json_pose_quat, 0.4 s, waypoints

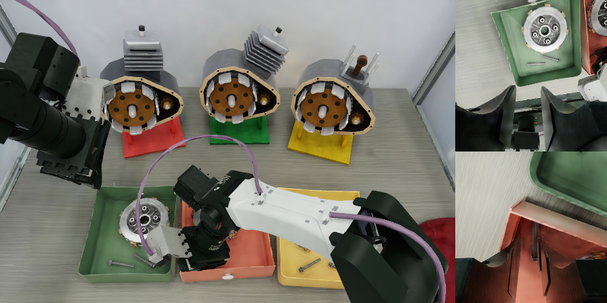R 218 52 27, -29 42 -86, 90 41 -10, 18. L 294 236 251, 37 -8 -93, -20 -98 0, 30. Camera 4 0 709, 60 1 -80, 2 -100 0
{"right": {"position": [0.218, 0.052, 0.027], "rotation": [0.243, -0.532, -0.805, -0.098], "gripper": 0.018}, "left": {"position": [0.294, 0.236, 0.251], "rotation": [0.020, 0.977, -0.097, 0.191], "gripper": 0.030}}

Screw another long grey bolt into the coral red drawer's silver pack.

{"right": {"position": [0.224, 0.055, 0.015], "rotation": [0.248, -0.538, -0.800, -0.100]}, "left": {"position": [0.293, 0.235, 0.251], "rotation": [0.021, 0.977, -0.096, 0.190], "gripper": 0.031}}
